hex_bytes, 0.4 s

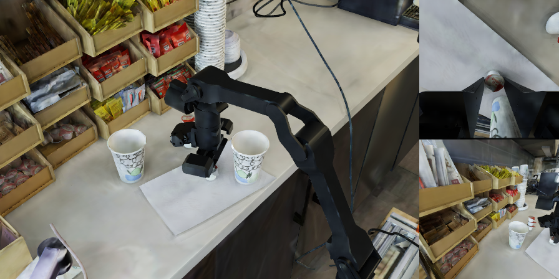R 1 837 839, 3 100 -3, 33 2 94, 34. Camera 868, 0 66 75, 100 0 0

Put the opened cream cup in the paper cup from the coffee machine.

8067FF7598008008009D7
